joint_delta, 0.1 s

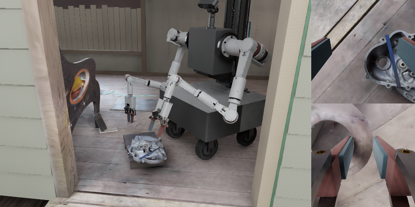R joints 114 -92 -79 -85 -5 106 -29, 497 -336 162, 3 2 -100, 32 -95 0, 26. L joints -117 -77 143 -110 -9 103 -59, 621 241 329, 41 3 -91, 8 -100 0, 77. Torso joints 21. Base. Camera 1295 1422 1000, -47 -81 -34, -87 50 0

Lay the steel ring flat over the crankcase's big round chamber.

R519512455507538500570486 L500500500500500500500502 B500500500
